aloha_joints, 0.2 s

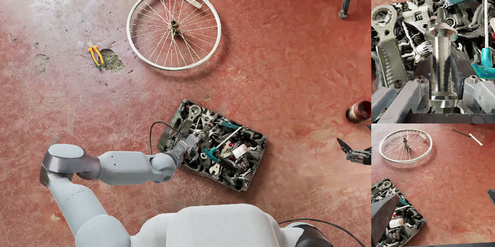R joints -133 52 110 122 52 -34 -51, 299 -464 539, 77 28 -58, 35 -94 1, 101. L joints 9 -55 88 -97 -73 2 -32, 377 -14 117, 47 -47 -74, -71 -70 0, 20. Camera 120 47 1452, 24 -1 -97, -5 -100 0
[0.165, -0.957, 1.536, -1.691, -1.269, 0.033, -0.555, 0.20, -2.321, 0.904, 1.924, 2.121, 0.913, -0.594, -0.887, 1.00]

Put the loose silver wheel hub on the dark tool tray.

[0.175, -0.987, 1.529, -1.649, -1.276, 0.029, -0.541, 0.00, -2.321, 0.904, 1.924, 2.121, 0.913, -0.594, -0.887, 1.00]
